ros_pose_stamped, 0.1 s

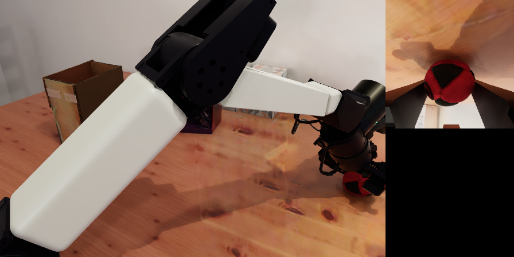R 526 -307 21, 53 -31 -79, 51 86 0, 53. Camera -57 -273 394, 75 46 -47, 52 -85 0
pose: {position: {x: 0.5260, y: -0.3074, z: 0.0215}, orientation: {x: 0.248, y: 0.913, z: -0.085, w: 0.312}}
gripper: {position: 0.0534}

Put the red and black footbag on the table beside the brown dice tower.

pose: {position: {x: 0.5251, y: -0.3061, z: 0.0208}, orientation: {x: 0.247, y: 0.915, z: -0.086, w: 0.306}}
gripper: {position: 0.0124}
